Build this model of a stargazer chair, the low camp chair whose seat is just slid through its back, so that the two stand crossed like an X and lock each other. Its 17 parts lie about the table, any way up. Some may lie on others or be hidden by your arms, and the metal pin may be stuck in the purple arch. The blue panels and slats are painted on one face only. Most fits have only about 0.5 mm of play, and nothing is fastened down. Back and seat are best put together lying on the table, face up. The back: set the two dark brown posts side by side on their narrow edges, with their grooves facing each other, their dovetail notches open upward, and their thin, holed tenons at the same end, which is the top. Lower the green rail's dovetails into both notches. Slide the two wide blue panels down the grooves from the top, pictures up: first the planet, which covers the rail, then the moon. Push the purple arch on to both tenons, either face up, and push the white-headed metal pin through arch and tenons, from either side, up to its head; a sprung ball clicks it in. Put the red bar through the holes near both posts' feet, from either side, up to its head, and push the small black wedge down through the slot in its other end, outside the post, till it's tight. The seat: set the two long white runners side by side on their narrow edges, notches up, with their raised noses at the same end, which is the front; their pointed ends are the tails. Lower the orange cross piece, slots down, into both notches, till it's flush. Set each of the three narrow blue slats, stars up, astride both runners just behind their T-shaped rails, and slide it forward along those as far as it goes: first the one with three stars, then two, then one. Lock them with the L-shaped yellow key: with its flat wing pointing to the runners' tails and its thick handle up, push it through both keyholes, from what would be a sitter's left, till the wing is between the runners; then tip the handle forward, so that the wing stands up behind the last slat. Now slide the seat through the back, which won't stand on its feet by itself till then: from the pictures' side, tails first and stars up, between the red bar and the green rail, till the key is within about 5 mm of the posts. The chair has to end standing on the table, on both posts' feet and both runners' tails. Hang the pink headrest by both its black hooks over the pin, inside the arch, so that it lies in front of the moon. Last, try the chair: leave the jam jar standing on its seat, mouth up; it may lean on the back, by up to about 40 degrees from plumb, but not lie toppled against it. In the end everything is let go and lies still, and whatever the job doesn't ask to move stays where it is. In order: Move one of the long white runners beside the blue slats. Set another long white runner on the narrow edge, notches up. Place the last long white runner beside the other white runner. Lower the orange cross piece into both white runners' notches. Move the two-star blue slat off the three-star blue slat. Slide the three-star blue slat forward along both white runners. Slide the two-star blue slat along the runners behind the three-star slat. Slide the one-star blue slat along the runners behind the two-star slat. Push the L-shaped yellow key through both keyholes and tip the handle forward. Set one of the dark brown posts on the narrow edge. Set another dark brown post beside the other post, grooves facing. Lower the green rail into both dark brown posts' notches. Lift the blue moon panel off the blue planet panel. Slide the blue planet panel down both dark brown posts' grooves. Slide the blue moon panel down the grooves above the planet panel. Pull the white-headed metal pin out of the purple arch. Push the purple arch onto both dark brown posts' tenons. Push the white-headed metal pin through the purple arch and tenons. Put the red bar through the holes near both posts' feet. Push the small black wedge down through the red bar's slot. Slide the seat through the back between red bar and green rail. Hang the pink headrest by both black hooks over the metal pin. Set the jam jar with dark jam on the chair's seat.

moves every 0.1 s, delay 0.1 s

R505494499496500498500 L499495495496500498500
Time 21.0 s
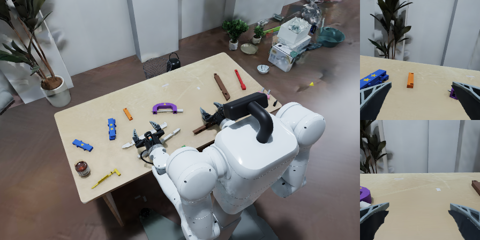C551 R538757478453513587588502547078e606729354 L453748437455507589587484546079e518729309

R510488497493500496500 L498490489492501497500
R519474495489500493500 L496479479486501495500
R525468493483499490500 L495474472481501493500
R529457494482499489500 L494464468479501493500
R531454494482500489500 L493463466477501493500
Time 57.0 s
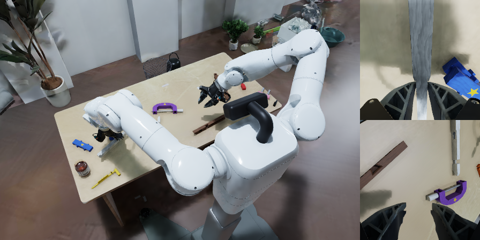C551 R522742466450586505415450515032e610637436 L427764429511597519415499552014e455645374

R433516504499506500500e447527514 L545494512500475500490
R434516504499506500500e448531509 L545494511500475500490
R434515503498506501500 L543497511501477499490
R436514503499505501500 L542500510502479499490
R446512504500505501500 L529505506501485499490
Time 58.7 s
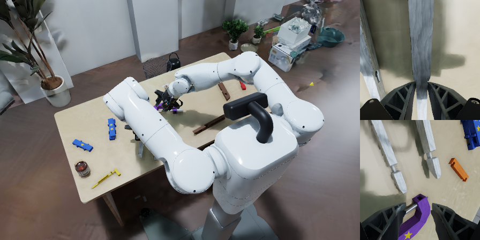C551 R473753470451586512419450531032e569658437 L452767435499597524400499501014e460638377

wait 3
L500501500500499499490
L500502500500499498490
L500505499
L500507499
L500507500
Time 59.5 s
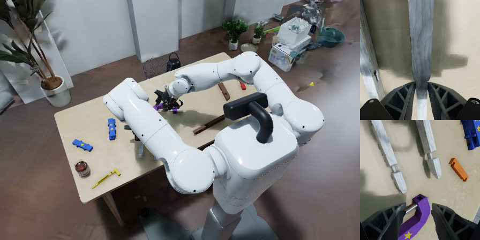C551 R473753470451586512419450531032e569658437 L452768435500597524400500500014e460639377

L500506500
L501507500
L502506500
L502505500
L501504501
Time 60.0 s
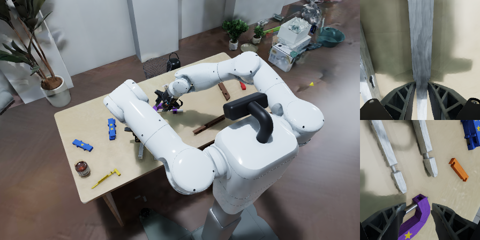C551 R473753470451586512419450531032e569658437 L452771435501597524400501500014e459641378

L500504501
L501504501
L501503500
L502502500
hold
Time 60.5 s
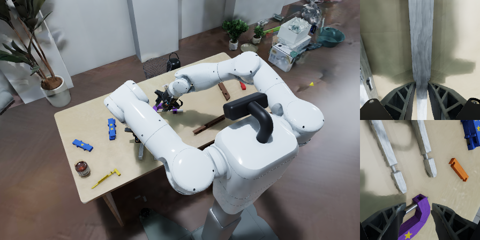C551 R473753470451586512419450531032e569658437 L452772436500597524400500500014e459642378

hold
hold
hold
L500500500
hold
hold
hold
L500500500500500500514
L500500500500500500509
L500500500500500500506
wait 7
R512500499 L499493501501498500500
R523500498499500500500 L497486503501497501500
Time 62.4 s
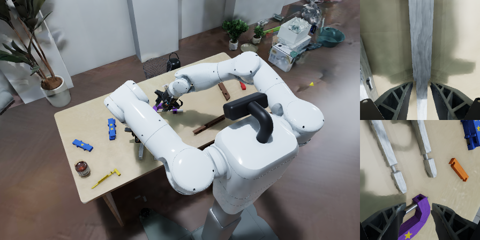C551 R475753470451586512419450531032e573657438 L452772436500597524400500499022e459641378

R541498496498499500500 L493478509503493502538
R553497494 L490474515504491502538
R563498494498499500500 L485478524506488502524
R566498491497499500500e562489504 L480484532507485503506
R568498492497499500500e565493499 L477491537508484503500
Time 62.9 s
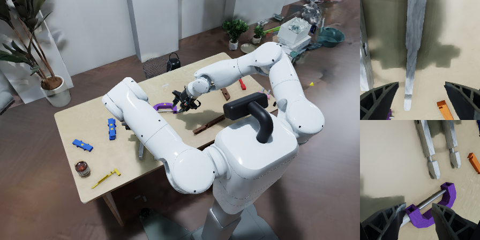C551 R503753468451587509419451532032e595651441 L445761445491595531402497480060e460639377

R566497491496499501500 L478495538508485502500
R564497492496499501500 L479499536508485502500
R564497492 L479501536508485502500
R556497493498500500500 L483506530507489502500
R547498494 L486508524506491502500
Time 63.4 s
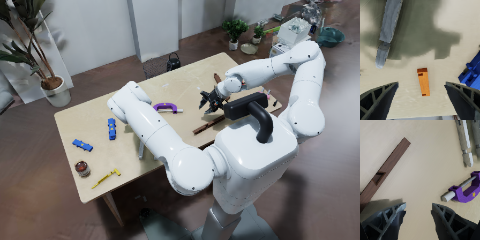C551 R536752464450587503419452533032e623648436 L434760464478589540411498455060e461647381

R534498497498500500500e533506484 L491509516504493501500
R525498496e526508487 L494507512503496500500
R510498498 L497504506
R502499498 L499501502
hold
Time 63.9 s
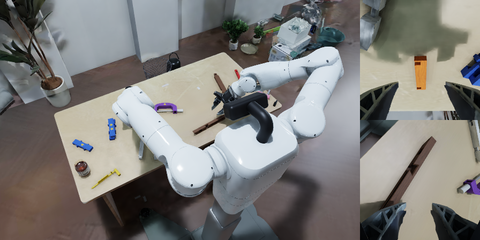C551 R547752463450587502419453534032e635650431 L431763468475587542414500449060e462654384

hold
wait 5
L499509502500499500482
L498516503501499500482
L499519502500500500490
L499513501
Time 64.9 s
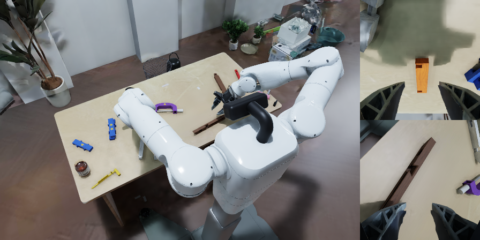C551 R547752463450587502419453534032e635650431 L430768470474587543415500448043e463657385

L499509501
L499509501e508507506
L499509501e509507507
L498508501
L498508501
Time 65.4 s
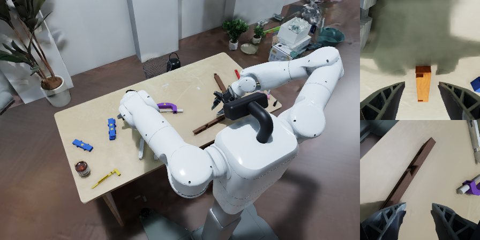C551 R547752463450587502419453534032e635650431 L430771471474587543414500448043e467662388

L499508500
L499507500
L497503500499501501460
L495500499499501503460
L497500498500500501472
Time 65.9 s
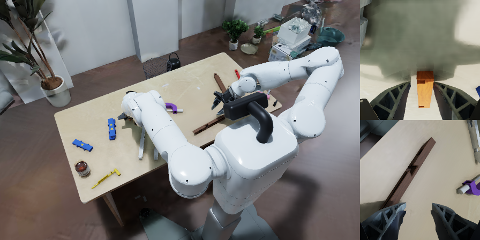C551 R547752463450587502419453534032e635650431 L430774471475587543415501448020e472663391

L499501499500500500481
L499501499500500500481
L499501499500500501481
hold
hold
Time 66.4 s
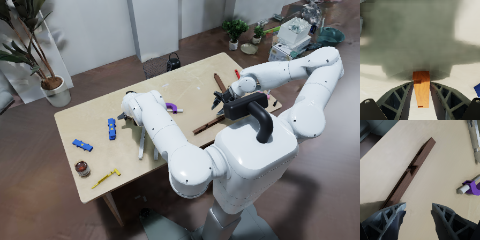C551 R547752463450587502419453534032e635649431 L430774471474587543414500448020e472662391

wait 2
R497497499501496499509 L501493498500502500490
R494495499503492498509 L503485498501504501490
R487489498506484497505 L509473498504511503490
R482485497508478496500 L516467495507518504490
R478481497510473495500 L526470490509522507490
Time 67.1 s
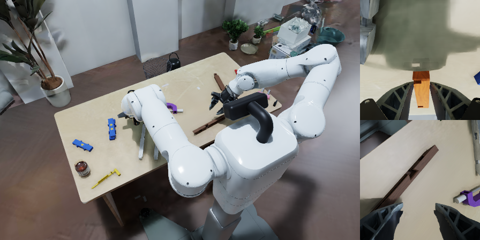C551 R541747461455589496411455506041e629646433 L435764469480582554406498467020e473651391

R476479497510471495500 L533475486510525509490
R475478497509470496500 L540481483510526510490
R475478497509469496500e475492508 L538482483511525512490
R475478497508469497500e475495507 L540484483512524513490
R474479495507470497500 L539484483513524514490
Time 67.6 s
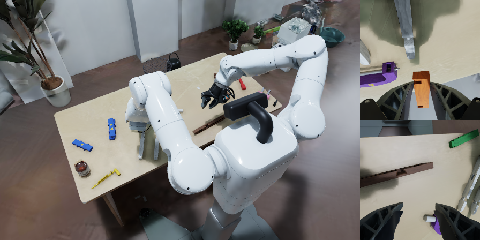C551 R531737458466593488419464454041e617641437 L453754463493565575402481507020e478640391

R474480495506470498500 L539485482513523515490
R474480495505469498500 L538485483513521516490e520505509
R474481496504469499500 L540487482514520517490e496504500
R473480495503469500500 L541483484518519516490
R474480494502469500500e450469491 L547480483521520518490
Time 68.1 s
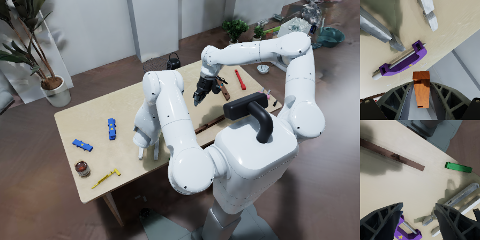C551 R518728454477595479457471415041e602637438 L470747456506546588419451531020e486642394

R477478497504467499500e451475490 L554477480524521520490
R476478497503466499500e453484490 L558476478525522521490e504521507
R475479495501466500500e451488487 L561475477527522523490e464517491
R478489494501472500500e457493488 L554474480526517518490e440515479
R483499496501480500500 L539477486522510512490e438516474
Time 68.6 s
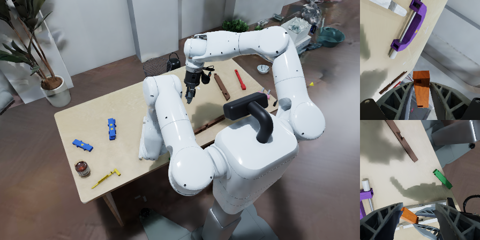C551 R506719451490596472511473404041e581630434 L494737447525516596455415526020e480648393

R489508495500487500500 L519486493513504507490
R493513495500492500500 L511492495508502505490
R496509496500496500500 L507496497504501503490e484507490
R498504498 Le490504493
hold
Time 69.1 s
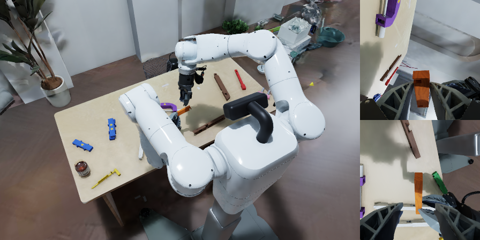C551 R504722450493596472521474406041e574632433 L498734445527508596461410518020e467652387

hold
hold
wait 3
R500508497499500501486
R499515495499500501486
R500516494498500501492
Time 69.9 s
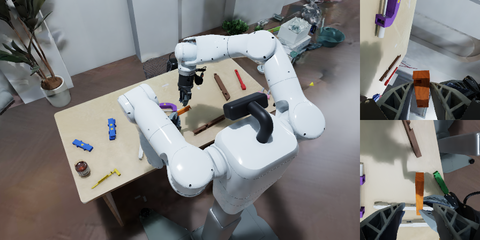C551 R504725449492596472521474406028e574633433 L498734445527508596461410518019e466652387

R500510495
R501508496
R500508497
R500508497e495499498
R500506497e495498497
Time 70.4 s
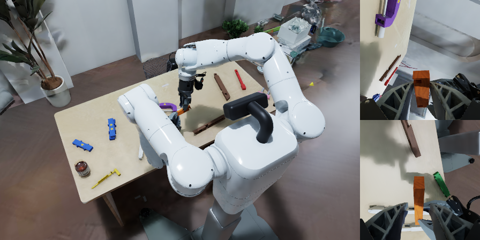C551 R503730447491595470522472406027e574635434 L498734445527508596461410518019e466652387

R501506499
R500506498
R500506497
R500503497
hold
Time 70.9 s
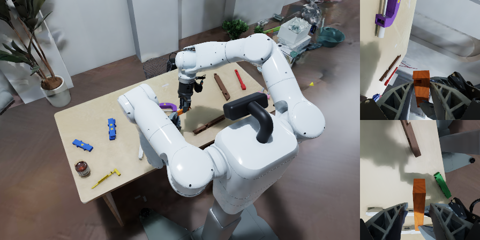C551 R503732447491595471521473406027e573636434 L498734445527508596461410518019e466652387

R500500499499500500472
R500500499499500500472
R500500499500500500486
R500500500500500500489
R500499500500500500489
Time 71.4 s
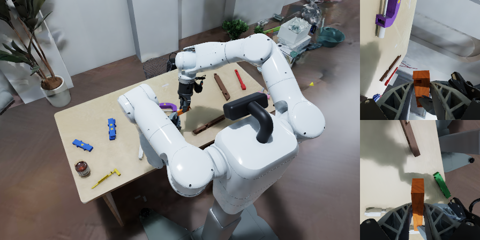C551 R503733446491595470522473406011e573636434 L498734445527508596461410518019e466652387

R500499500500500500489
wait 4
L500500500500501500514
L500500500500501500512
L500501500500500500509
hold
hold
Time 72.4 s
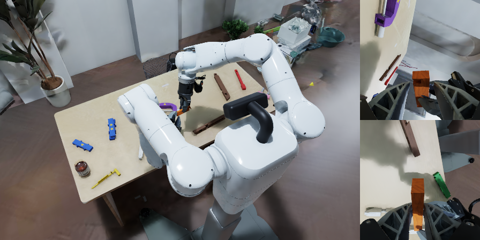C551 R503732446491595470522473406011e573636434 L498734445527507596461410518030e465652386

hold
L498499494
L497499489
L496500488e479503484
L497500490e475504480
L495499492
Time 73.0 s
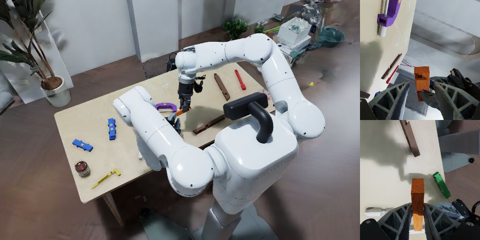C551 R503732446491595470522473406011e573636434 L497734441527507596462409518030e461653382

L498500492
L498500492e483505483
L498500492e478506478
L496499494
L499500497
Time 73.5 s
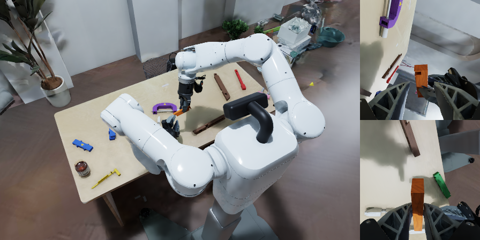C551 R503732446491595470522473406011e573636434 L496733438527507596461409518030e454654376

Le495503494
Le495503495
hold
hold
hold
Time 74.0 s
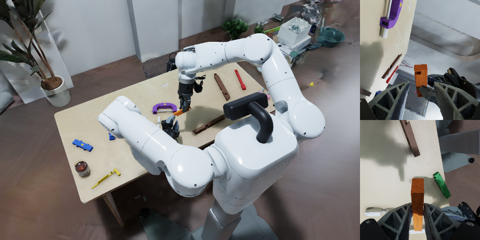C551 R503732446491595470522473406011e573636434 L496733437527507596461410518030e451655372

L499500493
L497500489
L496500489e484505478
L497499491e481506474
L494498493
L497499493
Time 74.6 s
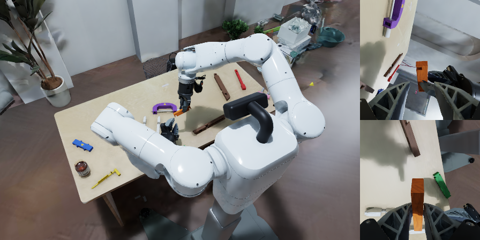C551 R503732446491595470522473406011e573636434 L495733433527507596461410518030e447656366

L498499493
L497499493e491503485
L498499496e491504484
L497500499
hold
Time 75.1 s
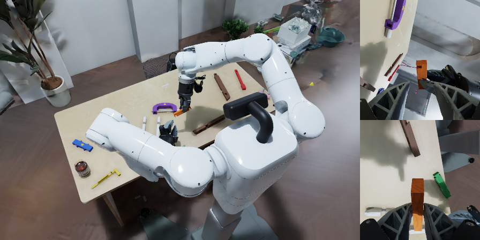C551 R503732446491595470522473406011e573636434 L494733430527507596461410518030e444657362

hold
hold
L498500500e499500497
L490502502498498501500e496498493
L477505504496495502500e494496486
L466506506495492502500e491494479
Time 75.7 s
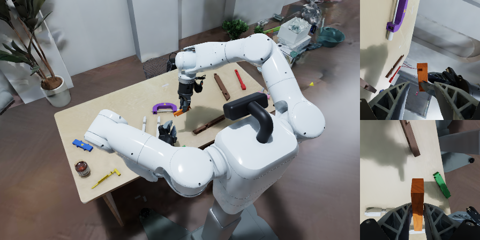C551 R503732446491595470522473406011e573636434 L491735431524511596462410520030e443656358

L456508505493490502500e489493472
L448508503492488501500e489492466
L442508501491486499500e489493460
L440508497490485497500e490495454
L440506493491484495500e492497450
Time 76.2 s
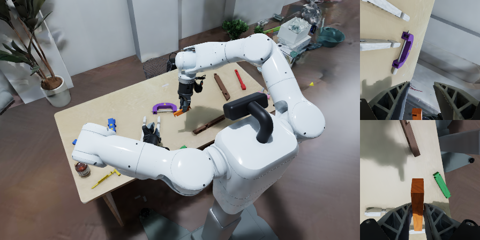C551 R503732446491595470522473406011e573636434 L465741431504529596456415528030e438653341

L443505489491484492500e496501448
L448506485492485489500e499505446
L456504483493486486500e503510446
L464504482495487484500e506515447
L474501485497489482500e510520451
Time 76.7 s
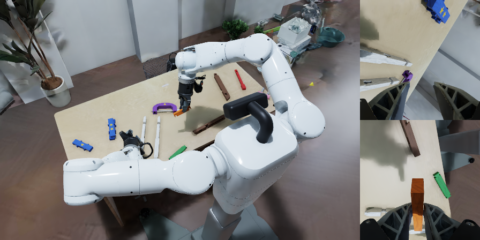C551 R503732446491595470522473406011e573636434 L442747421490547588429435527030e439658313

L484500486499491480500e513523454
L493496490502493479500e515527459
L499494494503495479500e517528465
L505494495504497480500e518530470
L509489500506498481500e518530476
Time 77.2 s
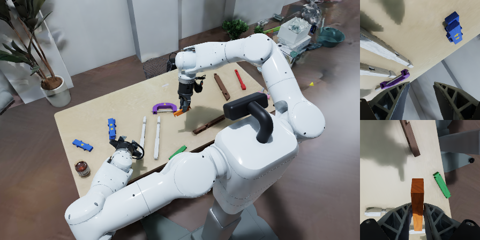C551 R503732446491595470522473406011e573636434 L442746417501548588409463521030e445669296

L510487502507499484500e517527481
L510487503507500486500e515524486
L509489503506500488500e513520490
L506491502505500492500e510515493
L503494501503500496500e506509496
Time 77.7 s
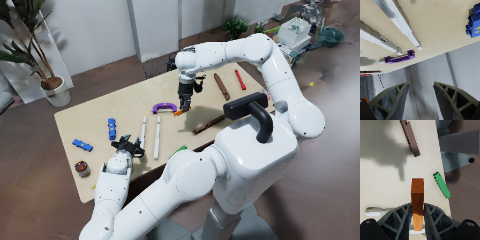C551 R503732446491595470522473406011e573636434 L448741417512538592403484519030e451680288

L500497501e502504499
L499498501
hold
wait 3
R490507502502502502490 L499502507498499496500
R480513505503504505490 L499504514497498493500
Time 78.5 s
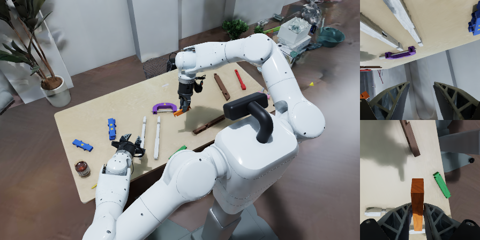C551 R501733447490595472521475405011e572638434 L448741418512538592402488518030e452684290

R465524506505506509490 L497506525495497490500
R453531510507508512490 L496508532493496487500
R447536508507509513490 L495506539494495485500
R444538510507510514490 L495506543494494484500
R447538508506509514490 L495505543494494484500
